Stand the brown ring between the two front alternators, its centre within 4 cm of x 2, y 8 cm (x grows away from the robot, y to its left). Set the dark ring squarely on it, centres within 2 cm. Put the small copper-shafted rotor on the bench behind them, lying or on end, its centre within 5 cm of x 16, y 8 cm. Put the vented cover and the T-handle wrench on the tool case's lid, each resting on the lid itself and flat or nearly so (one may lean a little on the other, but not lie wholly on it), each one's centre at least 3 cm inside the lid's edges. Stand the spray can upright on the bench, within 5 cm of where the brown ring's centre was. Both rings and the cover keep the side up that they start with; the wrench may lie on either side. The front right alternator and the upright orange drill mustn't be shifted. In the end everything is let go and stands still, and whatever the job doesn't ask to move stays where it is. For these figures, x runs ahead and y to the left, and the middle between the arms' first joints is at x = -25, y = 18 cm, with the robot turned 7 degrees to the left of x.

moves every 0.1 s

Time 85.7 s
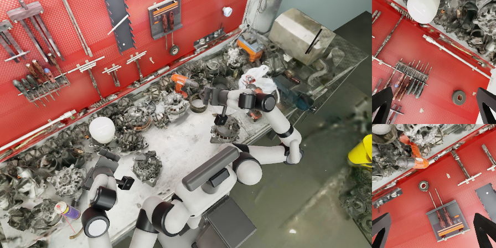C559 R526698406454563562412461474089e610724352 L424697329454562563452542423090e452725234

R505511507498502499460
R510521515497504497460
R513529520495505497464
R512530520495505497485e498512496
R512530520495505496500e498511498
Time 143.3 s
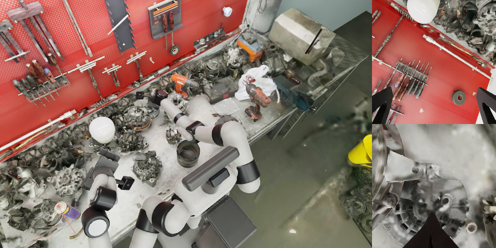C559 R451799460465593512507490599000e515733381 L424697329454562563452542423090e452725234

R497512499
R497511498
R498509498
R501510497
R504511495
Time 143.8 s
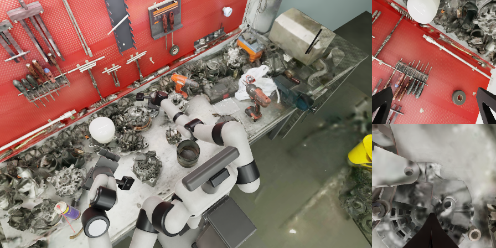C559 R450802461464592513507489599000e513730382 L424697329454562563452542423090e452725234

R507510494498499499500
R510510492496497497500
R513509489493495494500
R515509486492493492500
R515509485492492491500
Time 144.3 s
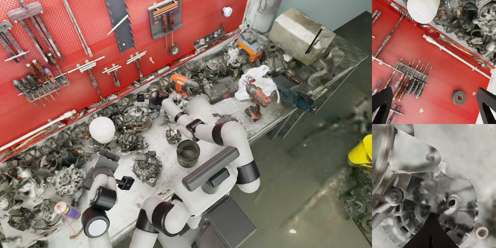C559 R452802458467594505499495600000e515731382 L424697329454562563452542423090e452725234

R516510485492492491500
R514510488493494492500
R512509490495496494500
R509508492496498496500e502501500
R508509494497499497500
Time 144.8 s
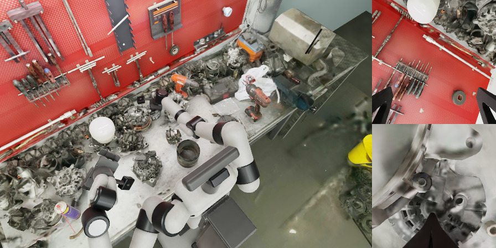C559 R455802455474597497491501600000e515729384 L424697329454562563452542423090e452725234

R502500494498500498500
R498491493
R497486499501499500500
R498483507505499502500
R501488510507499503500
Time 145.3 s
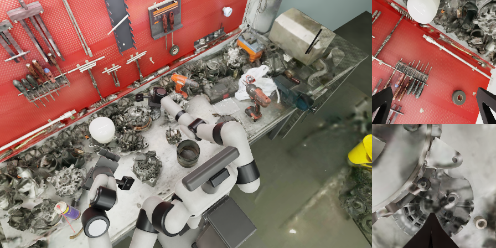C559 R453796456473596501490496599000e517732383 L424697329454562563452542423090e452725234

R503499506506499502500
R503504504505499502500
R501501505505499502500
R498497506506499503500
R498496506507499503500
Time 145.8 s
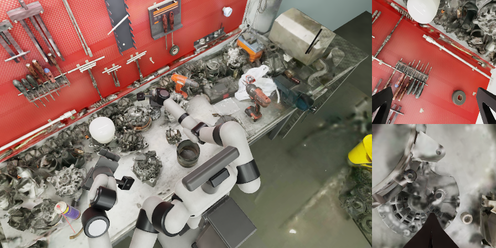C559 R454795459469594510490486599000e521738381 L424697329454562563452542423090e452725234

R499499503504499502500
R500502500
hold
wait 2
R500501500501499500540
R500501500501499500540
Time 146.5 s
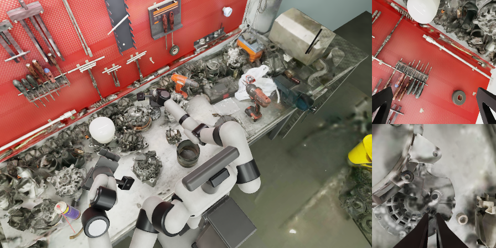C559 R454795459467594512489484598019e522739381 L424697329454562563452542423090e452725234

R501501500500500500540
R500500500500500500540
R499499500500500500540
R500499500500500500533
R500499500500500500517
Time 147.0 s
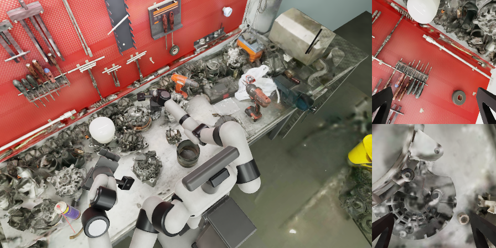C559 R454795459467594512489484598085e522739381 L424697329454562563452542423090e452725234

R500499500500500500506
hold
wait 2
R499506499499496500500
R499513499498492499500
R501519499497493499500
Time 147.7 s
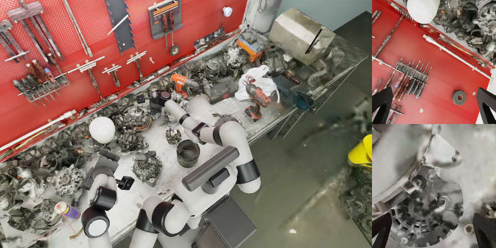C559 R453799458468594507482486597087e522738381 L424697329454562563452542423090e452725234

R502514502498497501500
R499509501
R498505500
R497505499
R497505500499501502500
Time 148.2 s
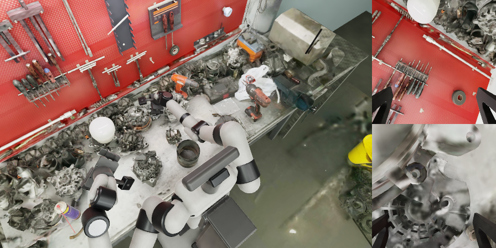C559 R454803459467594506480487597087e521736383 L424697329454562563452542423090e452725234

R498506500498502502500
R498507500498502502500
R497507499499502502500
R496503499
R497501498
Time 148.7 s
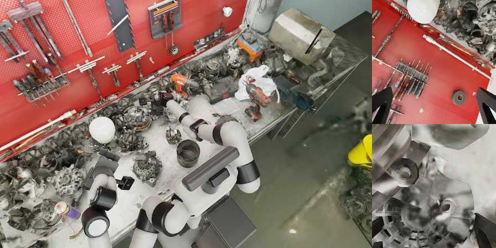C559 R454806459465594506483488598087e519734383 L424697329454562563452542423090e452725234

R498500499
Re498497501
hold
hold
hold
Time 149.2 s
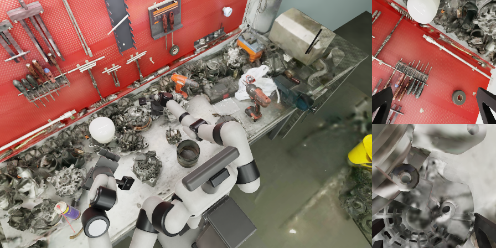C559 R453806459465593505483488598087e519733383 L424697329454562563452542423090e452725234

hold
hold
hold
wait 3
R500501500499500500460
R500500500500500500460
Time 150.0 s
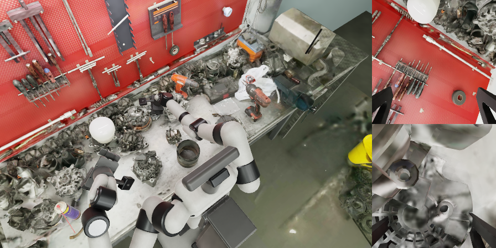C559 R454806459465593505483488598076e519732384 L424697329454562563452542423090e452725234

R499499500500500500460
R499500499500500500460
R501502498499500500460
hold
hold
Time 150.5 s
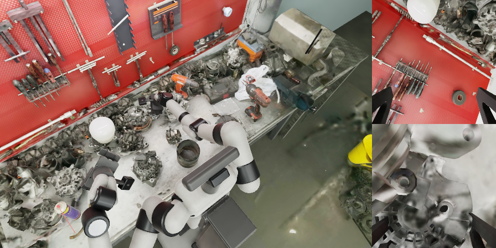C559 R453806459464593505483488598076e519733383 L424697329454562563452542423090e452725234

hold
hold
R502495501501500498490
R504490501502500496490
R504481504503501495490
R506476507503501494490
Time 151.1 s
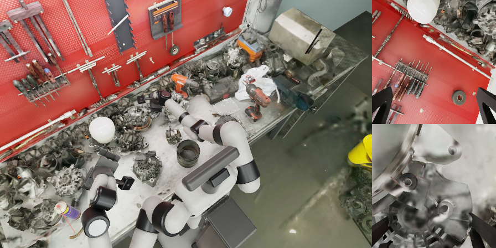C559 R453800459468595507484487598076e520734383 L424697329454562563452542423090e452725234

R505470511503502494490
R502467512502502494490
R498460515503502495490
R496458515504502496490
R497462511503502497490
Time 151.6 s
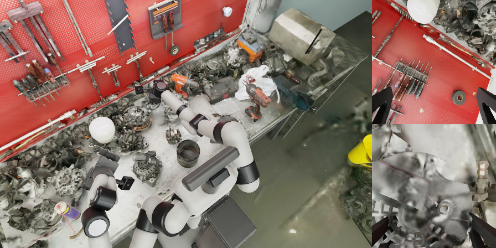C559 R455784465476596512487485598076e518727386 L424697329454562563452542423090e452725234

R498465509503502497490
R501464511504503498490
R502463511505503499490
R505462511505503499490
R508461513506503500490
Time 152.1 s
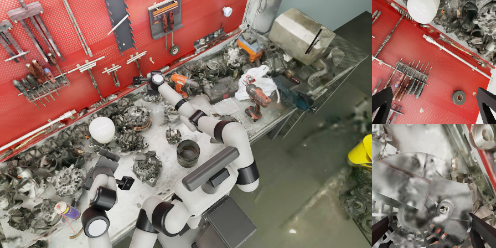C559 R455767469478596518492480598076e519722388 L424697329454562563452542423090e452725234

R512462512506504501490
R516464510505505501490e519496511
R523471506502506502490e526498512
R530476504500506503490
R536481505500507503490
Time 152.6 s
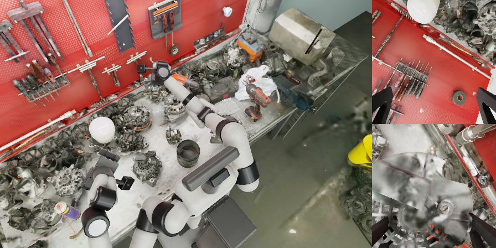C559 R464750472475594525502475597076e529722393 L424697329454562563452542423090e452725234

R538489503498507503490
R539497502496506502490e537499510
R540496504496506502490e539493511
R542493509498506501490
R538488510499505502490
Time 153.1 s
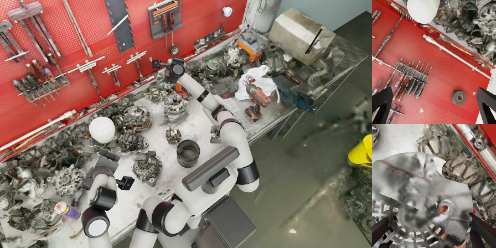C559 R481746473473594522512480597076e545722396 L424697329454562563452542423090e452725234

R538492509498505502490
R539497509497505501490e531489505
R538496510498505501490e531486505
R541493514500506500490
R537490513500505501490
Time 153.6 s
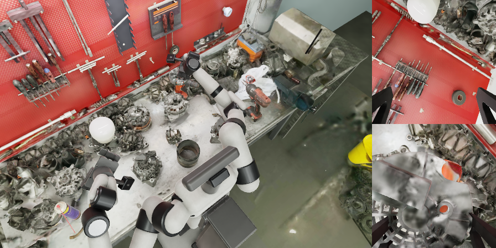C559 R499743477471594520521485597076e558719398 L424697329454562563452542423090e452725234

R538493513499505501490
R538500511498504500490e525488500
R536501510498503501490e525486500
R541501515500505500490
R541502516500505500490
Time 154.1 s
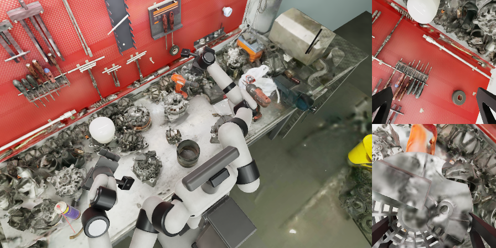C559 R516742482469593520528489595076e568715397 L424697329454562563452542423090e452725234

R539509514499505499490
R537513512499504499490e518493497
R536515512500504500490e519493496
R538516513501504499490
R534522511500504499490
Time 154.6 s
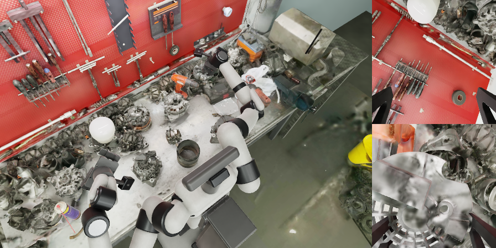C559 R533748487470593520534490594076e575714395 L424697329454562563452542423090e452725234

R532526509500504500490
R529528508501503500490e510506495
R528530509501503499490e508505496
R526531508501504498490
R522533506501503499490
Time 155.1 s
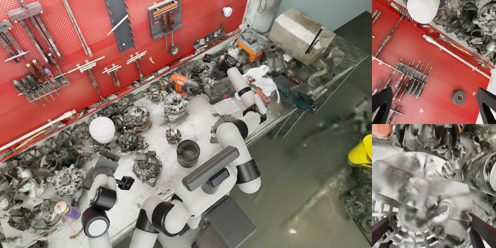C559 R545761490472593523539489591076e578719393 L424697329454562563452542423090e452725234

R518535506501503500490
R516537505500503500490
R511537504500503500490
R509536504501503499490
R505522503
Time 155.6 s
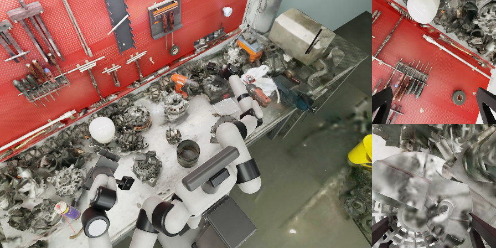C559 R551779492473593524543490590076e575725392 L424697329454562563452542423090e452725234

R503519502501502499490
R503520503
R503521503501502499490
R501517503
R499511503
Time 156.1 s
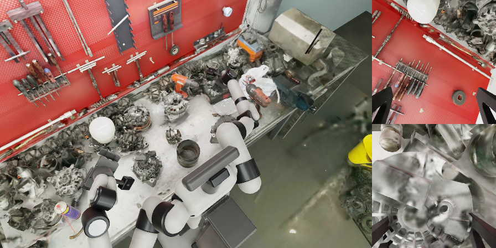C559 R552788492474594524546490588076e572728392 L424697329454562563452542423090e452725234

R499508503
R500505503
R501506503
R501505503501501499490
R500506503
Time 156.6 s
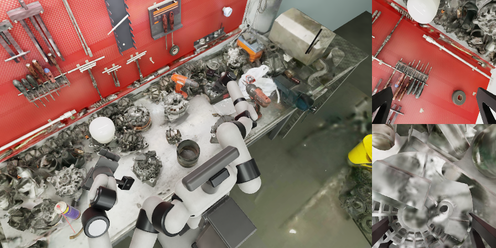C559 R552792492475593525547489588076e570729392 L424697329454562563452542423090e452725234

R500506502
R500506502
R500503502
hold
hold
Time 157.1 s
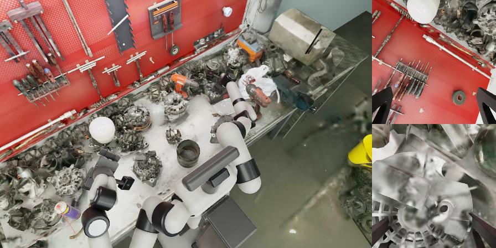C559 R552794492475593525547489588076e569729392 L424697329454562563452542423090e452725234

R500499502
R500499502
hold
hold
hold
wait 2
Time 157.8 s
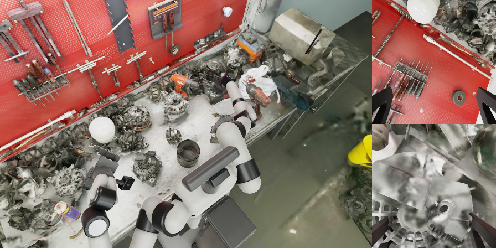C559 R552793493475593526547488588076e569729392 L424697329454562563452542423090e452725234

R501500500500500500514
R501499500500500500512
R502487497500500500511
R503475493
R506474483500501501500
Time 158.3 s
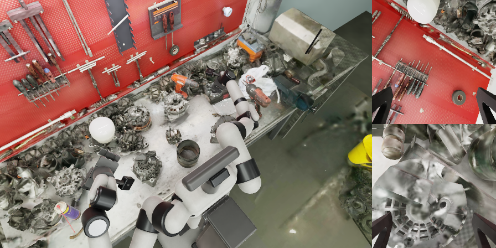C559 R551786492475593528546486588086e574730390 L424697329454562563452542423090e452725234

R512482473
R516496463498504500500
R514502460497505500500
R512500461498505501500
R512498461499506502500
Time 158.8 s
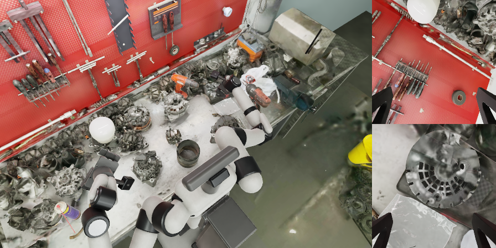C559 R557779477476592532553485583086e589736378 L424697329454562563452542423090e452725234

R512497462499507502500
R512500461498507502500
R513500462498507503500
R515499464499507504500
R516502464498507505500
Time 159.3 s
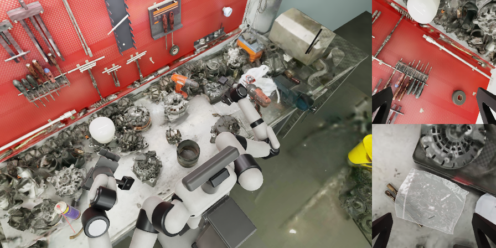C559 R564775461477590537564485575086e596744364 L424697329454562563452542423090e452725234

R517503464498507505500
R518503465498507505500
R519504466498507505500
R520506467498507505500
R521507467498506505500
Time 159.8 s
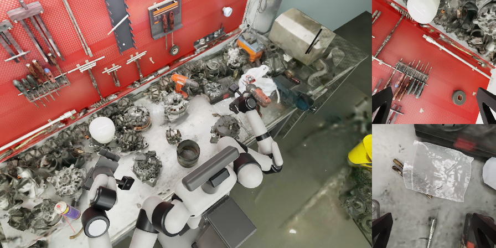C559 R575775447476588541574490566086e597750348 L424697329454562563452542423090e452725234

R521508467499506506500
R521509468499507506500
R519511469499507505500
R518511470500506505500
R518513470501506505500
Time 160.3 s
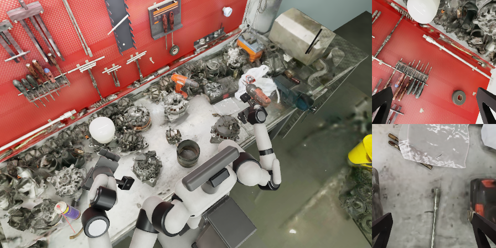C559 R586779434475586545582494556086e594756332 L424697329454562563452542423090e452725234

R519515470501507505500
R510510480500504504500
R509508484501504503500
R509507484502503502500
R511508483501504502500
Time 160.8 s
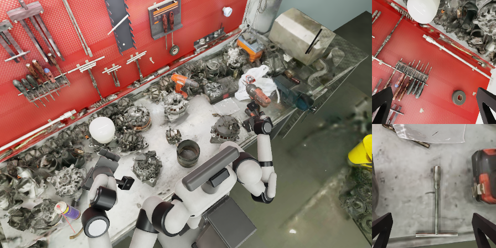C559 R592784424474583549587498549086e586761320 L424697329454562563452542423090e452725234

R507507488500503502500
R504504491501502501500e486506491
R505504491501502501500e484506491
R504505490501502502500
R502502493
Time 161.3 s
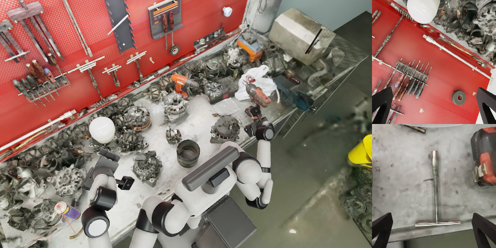C559 R596788420475582551589499546086e580763315 L424697329454562563452542423090e452725234

R503502494501502501500
R504502494
R503502493501502501500
R504502494e488504496
R502502495e491503498
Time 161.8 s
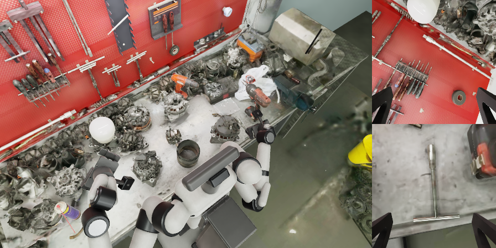C559 R598789417476581553590499543086e577764313 L424697329454562563452542423090e452725234

R500500497
R498498499
R498498499
R498498499
R499498499
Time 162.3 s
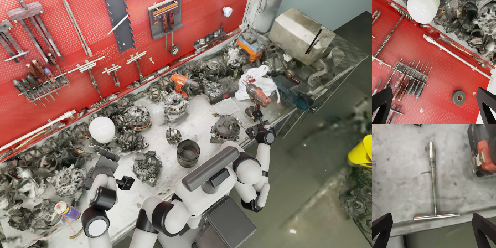C559 R598789417476581553590499543086e576764313 L424697329454562563452542423090e452725234

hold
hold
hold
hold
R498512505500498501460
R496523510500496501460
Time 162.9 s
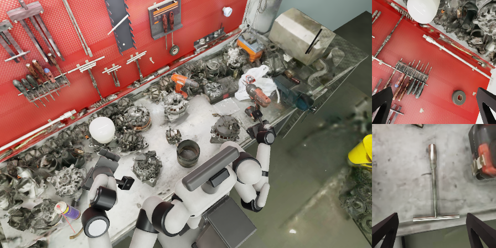C559 R597791418474581552589499546063e575764313 L424697329454562563452542423090e452725234

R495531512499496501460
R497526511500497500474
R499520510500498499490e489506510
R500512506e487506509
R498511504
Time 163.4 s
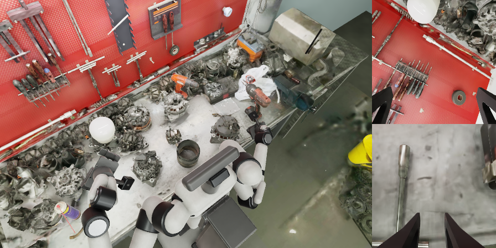C559 R596800422472581551587499549026e572766317 L424697329454562563452542423090e452725234

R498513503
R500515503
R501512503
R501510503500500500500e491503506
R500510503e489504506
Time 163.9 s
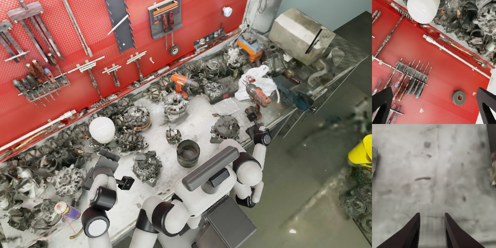C559 R596804423472581551587499550026e570767318 L424697329454562563452542423090e452725234

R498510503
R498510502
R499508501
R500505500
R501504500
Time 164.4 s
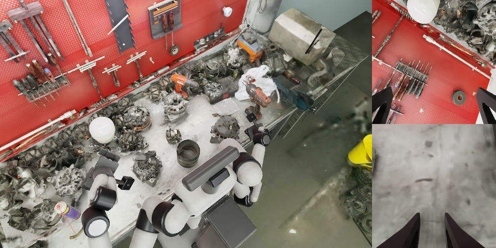C559 R595806424470581551586500550026e569768319 L424697329454562563452542423090e452725234

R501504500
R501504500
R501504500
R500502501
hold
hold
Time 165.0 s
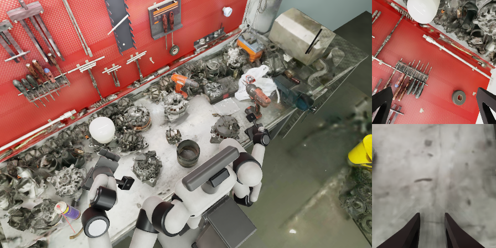C559 R595807424471581551587500550026e568768319 L424697329454562563452542423090e452725234

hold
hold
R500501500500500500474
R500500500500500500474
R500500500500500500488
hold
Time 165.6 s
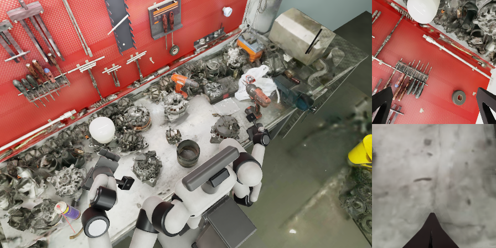C559 R595807424471581551587500550000e569768319 L424697329454562563452542423090e452725234

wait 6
R497491496498500503515
R494482492496500507515
R489478488496501510513
R486480485496502512500
R481487484497502511500
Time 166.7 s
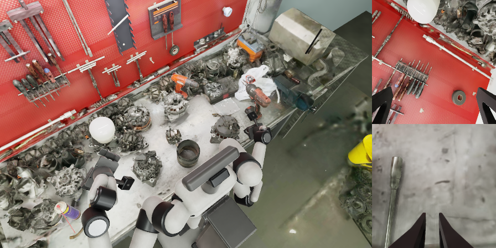C559 R590800420461579547587515548014e569768319 L424697329454562563452542423090e452725234

R484493484498502509500
R487496485498502507500
R493498490498501505500e505497490
R494498492e507497490
R496499492499501501500
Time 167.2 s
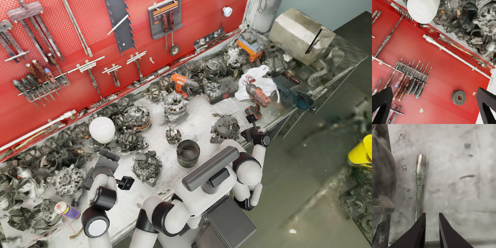C559 R584799415455576546586524545014e568767315 L424697329454562563452542423090e452725234

R494499493
R494499493
R494500492500501502500
R493500493
R493501494e503498492
